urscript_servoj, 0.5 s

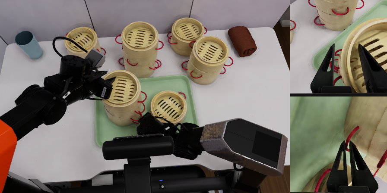R joints 63 106 -43 -16 -21 -75, 228 -13 35, 58 48 -66, 51 42 75, 6. L joints -35 94 -73 14 -2 2, 330 86 189, 62 -51 -60, -64 -77 -1, 33. Camera -31 -15 832, 41 -1 -91, -7 -100 -2
servoj([1.1043, 1.8542, -0.7473, -0.2858, -0.3738, -1.3064]) # right
rq_move(240) # right
servoj([-0.6122, 1.6382, -1.2758, 0.2482, -0.0273, 0.0360]) # left
rq_move(164) # left

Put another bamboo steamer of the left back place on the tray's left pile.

rq_move(255) # right
servoj([-0.5552, 1.6439, -1.5359, 0.5077, -0.0376, 0.0354]) # left
rq_move(157) # left
